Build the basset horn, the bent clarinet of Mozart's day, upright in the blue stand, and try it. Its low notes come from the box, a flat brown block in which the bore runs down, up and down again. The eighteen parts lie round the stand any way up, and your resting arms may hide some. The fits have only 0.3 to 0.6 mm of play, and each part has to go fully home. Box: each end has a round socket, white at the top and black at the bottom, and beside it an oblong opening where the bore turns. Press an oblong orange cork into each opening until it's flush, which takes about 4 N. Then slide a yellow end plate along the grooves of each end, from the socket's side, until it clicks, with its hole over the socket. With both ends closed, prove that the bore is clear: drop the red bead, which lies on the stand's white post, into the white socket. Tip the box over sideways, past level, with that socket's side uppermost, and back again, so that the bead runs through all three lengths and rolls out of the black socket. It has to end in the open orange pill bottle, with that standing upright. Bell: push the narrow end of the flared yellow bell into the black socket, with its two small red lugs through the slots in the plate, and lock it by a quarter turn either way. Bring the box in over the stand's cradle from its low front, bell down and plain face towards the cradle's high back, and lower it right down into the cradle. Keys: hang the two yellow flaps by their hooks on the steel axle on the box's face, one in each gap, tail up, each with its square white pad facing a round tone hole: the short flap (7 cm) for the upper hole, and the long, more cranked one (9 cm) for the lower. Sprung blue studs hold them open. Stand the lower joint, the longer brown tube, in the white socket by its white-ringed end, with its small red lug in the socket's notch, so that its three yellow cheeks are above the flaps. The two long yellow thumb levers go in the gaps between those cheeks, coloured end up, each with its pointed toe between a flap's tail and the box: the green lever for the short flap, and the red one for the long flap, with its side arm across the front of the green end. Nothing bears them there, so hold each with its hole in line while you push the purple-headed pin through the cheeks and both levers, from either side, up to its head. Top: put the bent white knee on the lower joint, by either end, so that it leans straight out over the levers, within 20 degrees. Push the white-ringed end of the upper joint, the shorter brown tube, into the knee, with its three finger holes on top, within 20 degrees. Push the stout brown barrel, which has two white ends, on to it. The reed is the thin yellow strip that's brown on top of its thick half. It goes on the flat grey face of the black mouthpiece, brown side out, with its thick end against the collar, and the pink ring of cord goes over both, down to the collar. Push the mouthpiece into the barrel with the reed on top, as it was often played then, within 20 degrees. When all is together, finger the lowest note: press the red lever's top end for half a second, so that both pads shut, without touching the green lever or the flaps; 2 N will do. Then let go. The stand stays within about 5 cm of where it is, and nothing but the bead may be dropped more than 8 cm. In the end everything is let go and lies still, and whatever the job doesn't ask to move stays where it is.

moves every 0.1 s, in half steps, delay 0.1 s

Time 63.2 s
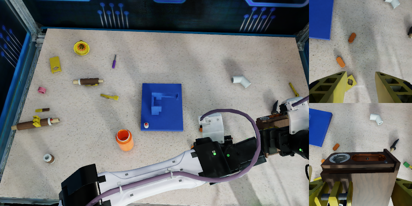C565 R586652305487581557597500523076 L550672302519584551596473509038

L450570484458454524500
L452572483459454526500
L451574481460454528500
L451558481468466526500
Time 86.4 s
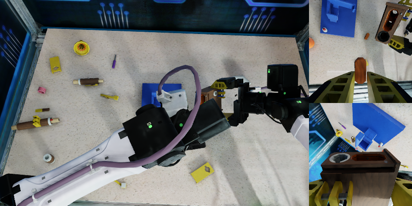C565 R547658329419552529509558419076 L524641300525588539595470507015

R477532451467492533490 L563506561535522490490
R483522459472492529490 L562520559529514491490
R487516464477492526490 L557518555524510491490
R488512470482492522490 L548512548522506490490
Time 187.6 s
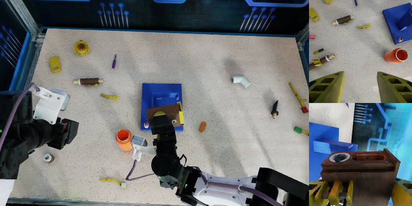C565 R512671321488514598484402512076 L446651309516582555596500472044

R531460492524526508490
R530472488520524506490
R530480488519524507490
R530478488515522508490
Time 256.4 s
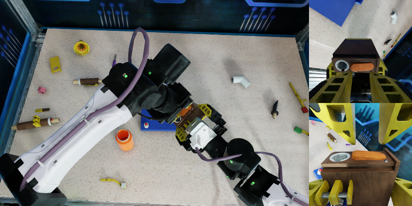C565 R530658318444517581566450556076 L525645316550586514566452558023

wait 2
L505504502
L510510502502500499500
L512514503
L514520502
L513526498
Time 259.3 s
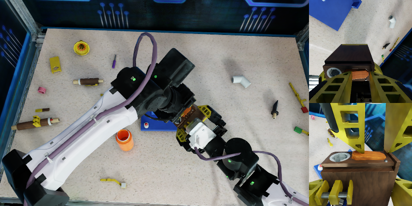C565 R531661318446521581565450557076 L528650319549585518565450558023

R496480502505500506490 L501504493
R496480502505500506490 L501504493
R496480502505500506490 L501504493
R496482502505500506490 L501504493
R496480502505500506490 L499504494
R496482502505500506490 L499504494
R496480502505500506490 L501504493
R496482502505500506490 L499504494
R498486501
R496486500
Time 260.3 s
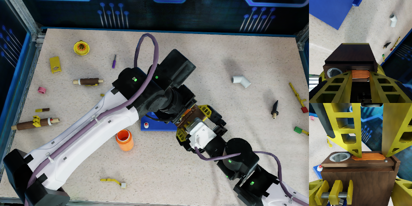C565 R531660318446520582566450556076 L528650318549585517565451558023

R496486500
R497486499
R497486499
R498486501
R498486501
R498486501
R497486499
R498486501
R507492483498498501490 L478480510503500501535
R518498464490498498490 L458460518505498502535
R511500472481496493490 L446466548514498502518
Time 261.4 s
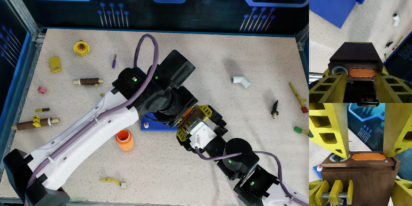C565 R532660318447521582567451556076 L528651316549586513566454559048

R496510487474494488490 L441472584527498505500
R483522506466494485490 L426488613534494510500
R485528505469494486490 L439488598532494511500
R487546506463494482490 L443492598535496512500
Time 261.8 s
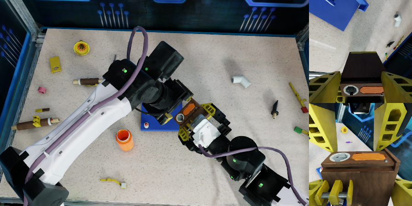C565 R531653318446521581568455557076 L522651321549586512567454558057

R494586501451494472490 L442490601537496513500
R498618505438498463490 L432484613544496512500
R509630500442500462490 L440476602540494510500
R516632497439502461490 L439480605541496511500
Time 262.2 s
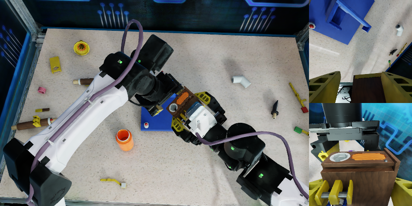C565 R525645320441523578567460562076 L516655329544588514570456555057

R522632496436502460490 L436482606542498513500
R522626500432504460490 L425484616545498514500
R528622493440504462490 L434478603541494511500
R532626484438504463490 L430478600540494514500
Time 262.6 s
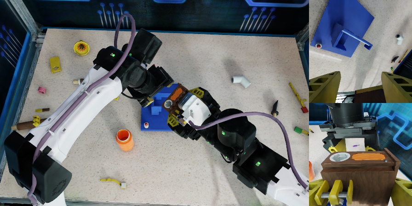C565 R523646323441534573565465568076 L509659337541589519573456552057

R535630481435506462490 L429480601541496516500
R535626485430506460490 L417484609542498518500
R536622483438506463490 L423480599538494515500
R542620476438506463490 L420480596539496517500
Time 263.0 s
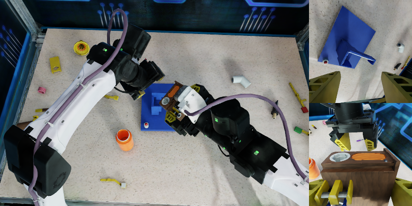C565 R522647324443545568564472572076 L502663345538590523575456549057

R545624469433506461490 L417480595540498518500
R546620471430506460490 L407482602541498520500
R545616469438506463490 L418478593538494519500
R551618462435508462490 L415480590536494520500
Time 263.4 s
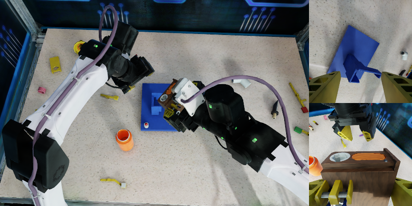C565 R521648326444554563564479574076 L494666352534590527578457545057

R553618457431508462490 L411480587537496522500
R553614459426508462490 L398482593536498525500
R555612458435508462490 L407478584535494523500
R558612450433508463490 L403478584534494524500
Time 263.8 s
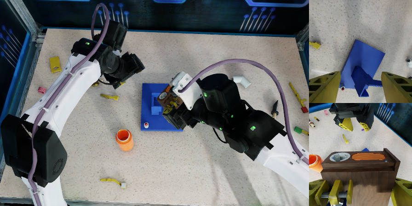C565 R520648327447563557564487575076 L486670358530591530581459543057

R562612444428508461490 L404476582536496525500
R562608444425510463490 L393480587535498527500
R563606445433508463490 L402476578534494524500
R565606437431508462490 L399478575533496526500
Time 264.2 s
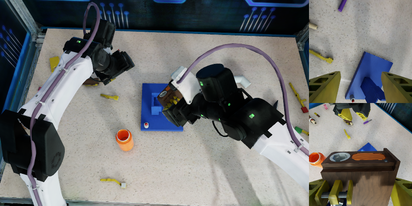C565 R521649327449570550566494575076 L477674363525591533584462540057

R567604432426508462490 L395476573533496526500
R565598433422510462490 L382480577532496529500
R565598433429510463490 L396476570531494527500
R568596425429510463490 L393478567529494528500
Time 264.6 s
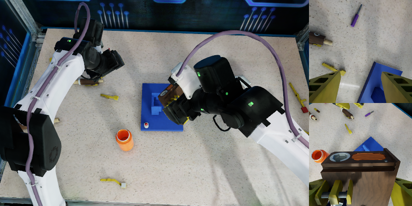C565 R521649327452577542567502574076 L467677367521591536586466538057

R572596419425510463490 L391478564528496531500
R575588420420512463490 L379480567529498533500
R572588423427510464490 L389476560527494529500
R569590422434508465490 L386478557527494529500
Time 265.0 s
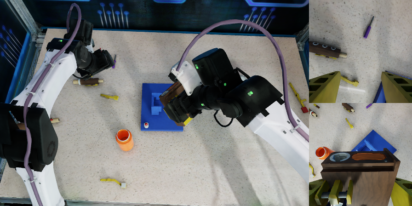C565 R522649326454582535570509571076 L457681371515591537589470536057

R566592420441504464490 L383478556526496532500
R564590425443504465490 L372482557527498534500
R562586430447502468490 L386476553525496530500
R560584431449502467490 L381476548525494533500
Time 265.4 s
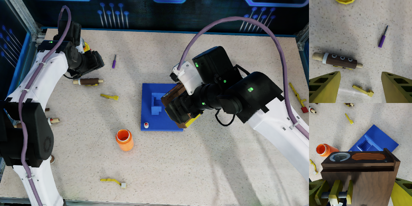C565 R523650325456584531571512570076 L447685373511592539591475534057

R558578432452502470490 L380476546524496535500
R554562432457502472490 L370480547524496535500
R548546433464500475490 L383476543522494532500
R543538437467500478490 L379478538520494533500
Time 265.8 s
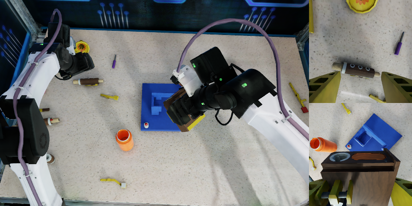C565 R526655324460589524572514568076 L437689375506592540593480532057

R539534443471500481490 L376476537519496535500
R534530450474500484490 L368480535520496537500
R528526457480500485490 L383476534520494533500
R525522464483500488490 L386476530518494533500
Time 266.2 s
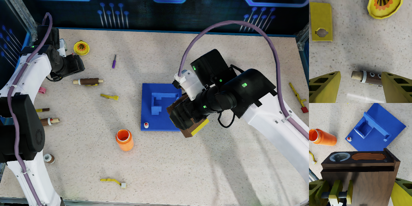C565 R528657320464591518573515567076 L426692375501592540594486531057

R519518471486500489490 L395472531520496533500
R516512477489500492490 L397472530518496533500
R509506487494500496490 L396472528517494532500
R504502494 L406466530518492529500
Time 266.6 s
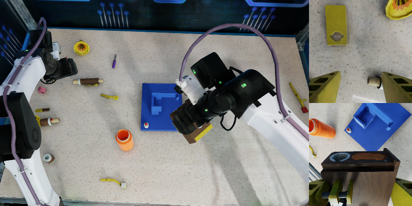C565 R530659317468594513573516566076 L419696375497592539595490529057

L419468530519492526500
L431470531518492524500
L435474531518492523500
L435474531518490523500
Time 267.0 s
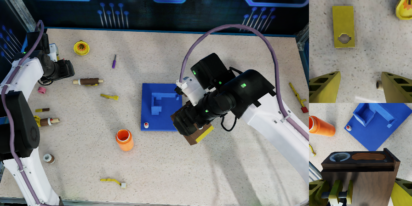C565 R531660316468594512573517566076 L416698375495592540595492529057

L436474529518490523500
L436474529519490522500
L435470531519490522500
L436464533519490522500
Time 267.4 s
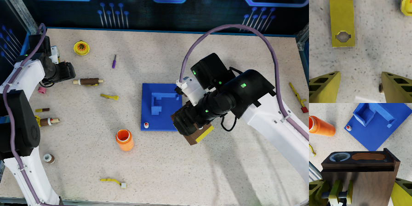C565 R531660316468594512573517566076 L416701374495592539596493529057

L436458533519490522500
L436454533519490522500
L435454531519490522500
L437454530518490523500
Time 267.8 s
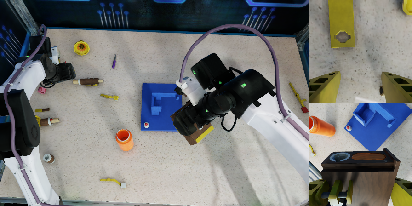C565 R531660316468594511573517566076 L416702375495592540596493529057

L442458528517490521500
L456460523515492517500
L475464521512496512500
L488468517508498507500
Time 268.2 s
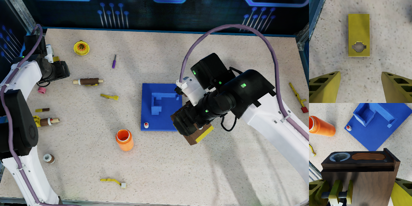C565 R531660316468594511573517566076 L409700377487589543595498532057

L497472512506500504500
L500478509
L504486503
L504490500
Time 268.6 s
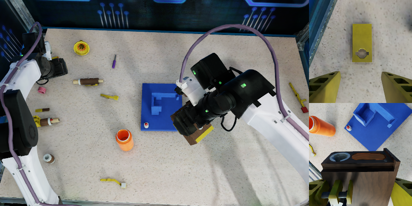C565 R531660316468594511573517566076 L408698378484588546595500533057

L504490500
L504490500
L504490500
L504490500
L504490500
L504492498
L502494499
hold
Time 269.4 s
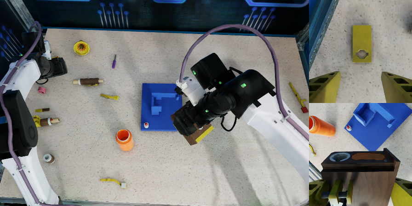C565 R531660316468594511573517566076 L408697379484587546595500533057

L504504498
L504504498
L503504496
L501504497
L501504497
L502504499
L502504499
hold
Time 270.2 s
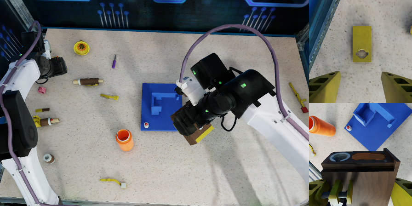C565 R531660316468594511573517566076 L408696378484587546595500533057

hold
L499512507
L497520512
L494530520501500497500
L494546520
L496554515
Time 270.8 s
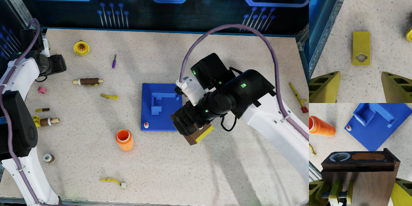C565 R531659316468594511573517566076 L407694381484586549595500532057

L495566513495500498500
L494568512
L495560513
L494556516
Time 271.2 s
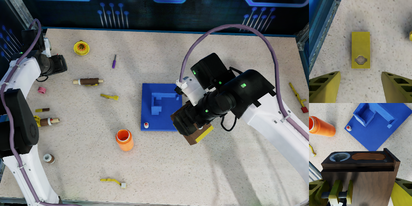C565 R531659316468594512573517566076 L407697381484587547595500532057

L493554519
L493552517
L494556516
L494560514
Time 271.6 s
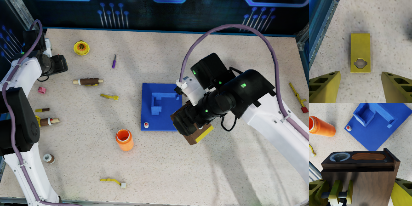C565 R531659316468594512573517566076 L407699383484586548595500532057

L494556514
L494550510
L495546507
L495542509
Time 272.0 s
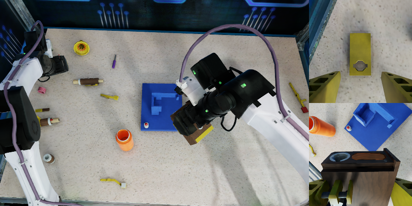C565 R531659316468594512573517566076 L407700384484587548595500532057

L495542507
L495542507
L495540504
L496526502
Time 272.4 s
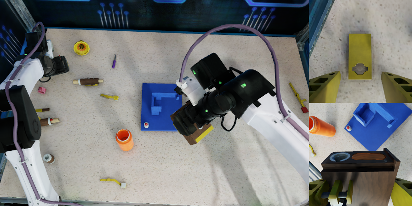C565 R531659316468594512573517566076 L407704384484587547595500532057

L496510502
hold
hold
L498502496
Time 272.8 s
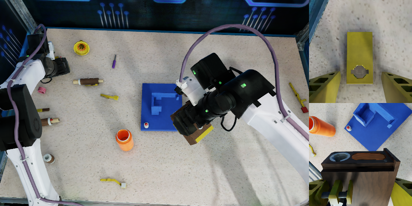C565 R531659316468594512573517566076 L407705385484587547595499532057

L498502496
hold
hold
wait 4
L501502497499500498460
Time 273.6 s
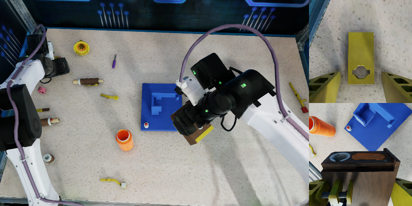C565 R531659316468594512573517566076 L406705385484587547595499532057

L501502497499500498460
L501502497497500499463
L501502497497500499466
L501502497498500501465
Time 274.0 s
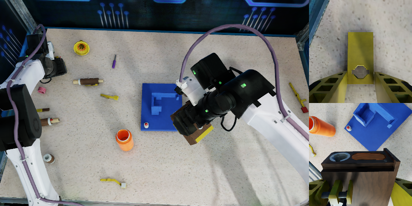C565 R531659316468594512573517566076 L406705385485587548595499532035

L501502497498500501465
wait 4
L504466494
L509430491497502499490
L539424484497510493490
L566422480498518487490
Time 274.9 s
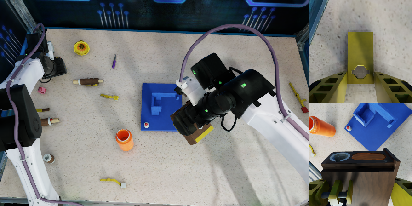C565 R531659316468594512573517566076 L407705384485588545595499532035

L588422475500524482490
L577422485504520485490
L586426481506522484490
L591434472502524481490
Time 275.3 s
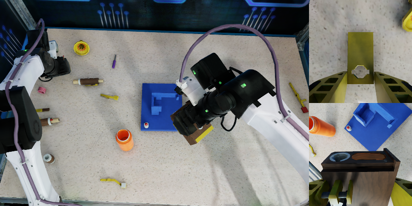C565 R531659316468594512573517566076 L414700381495591542597494525035

L599438461500526478490
L582444467500520482490
L585444464499522480490
L588444458499522480490
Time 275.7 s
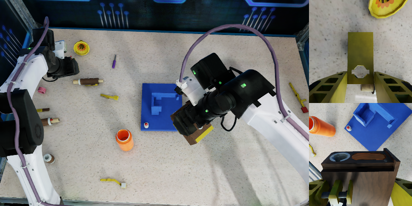C565 R531659316468594512573517566076 L425697378507592540598486516035

L597444449498526477490
L581446457499522480490
L583444456501522479490
L584444448500522478490
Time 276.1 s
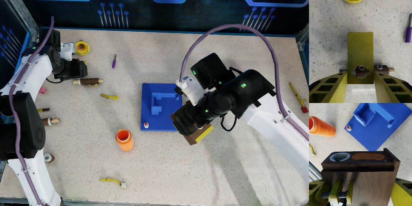C565 R531659316468594512573517566076 L435694373518592535597477508035

L594444437497524475490
L580444448499520479490
L580442446499522479490
L581444439498522477490
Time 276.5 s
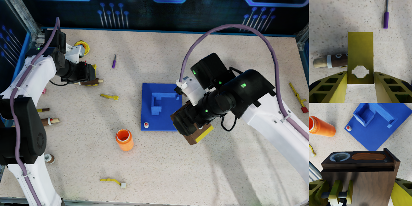C565 R531659316468594512573517566076 L445691367530591530595469501035

L590444428494524474490
L575446439498520477490
L574444438498520477490
L575444430497520475490
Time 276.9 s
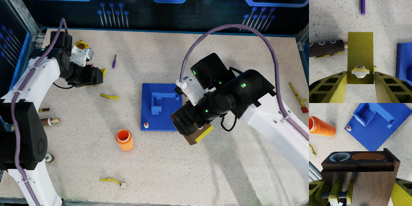C565 R531659316468594512573517566076 L454688361540588524592460494035

L582440421493522472490
L572444432495520476490
L570442429495520476490
L569444422494520474490
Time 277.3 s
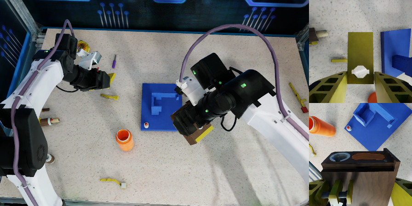C565 R531659316468594512573517566076 L463684354550585518587452489035

L577440410491522471490
L566444424494518474490
L565440422493520472490
L564440416491520471490
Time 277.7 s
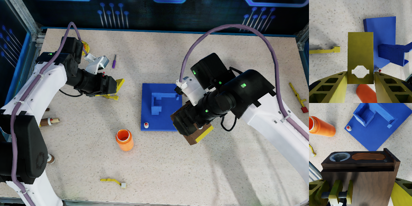C565 R531659316468594512573517566076 L471680346558580511581443485035

L569438404490522469490
L560444418491518473490
L559440414491518473490
L556436413490518469490
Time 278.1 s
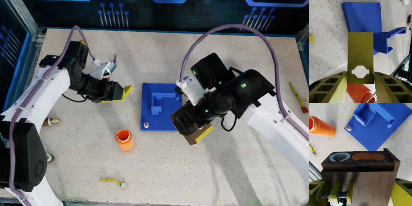C565 R531659316468594512573517566076 L478676338567575502574435481035

L560434398487520468490
L551440413489516472490
L550436410488516470490
L548434406485516469490
